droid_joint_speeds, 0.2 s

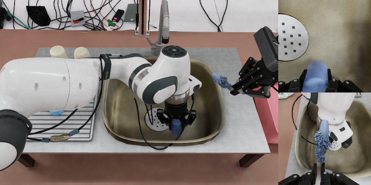R joints 14 -23 4 -143 43 122 -95, 390 -268 317, -1 57 -82, 100 1 0, 12. L joints -45 53 -18 -71 1 123 -48, 382 -128 77, -17 -14 -98, -13 -98 16, 44. Camera -1 7 873, 56 1 -83, 2 -100 0

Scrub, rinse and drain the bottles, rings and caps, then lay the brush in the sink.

[0.04, 0.13, -0.04, 0.06, 0.10, 0.01, -0.15, 1.00, 0.31, -1.03, -0.17, -1.30, -0.44, 0.99, -0.11, 0.96]
